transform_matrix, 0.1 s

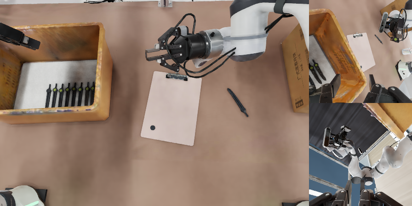R 458 29 340, -38 88 28, -72 -9 -69, 20. L 459 351 384, -1 -72 -70, -38 -64 67, 56. Camera 134 -24 853, 33 7 -94, 4 -100 -6
right matrix: 0.579 -0.721 -0.381 0.458 0.464 -0.094 0.881 0.029 -0.671 -0.687 0.280 0.340; gripper: 0.020
left matrix: 0.926 -0.378 -0.007 0.459 -0.268 -0.644 -0.717 0.351 0.266 0.665 -0.697 0.384; gripper: 0.056

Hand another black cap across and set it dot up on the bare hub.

right matrix: 0.601 -0.710 -0.367 0.493 0.562 0.049 0.826 0.042 -0.568 -0.703 0.428 0.353; gripper: 0.000
left matrix: 0.864 -0.503 0.012 0.475 -0.241 -0.434 -0.868 0.266 0.441 0.748 -0.496 0.367
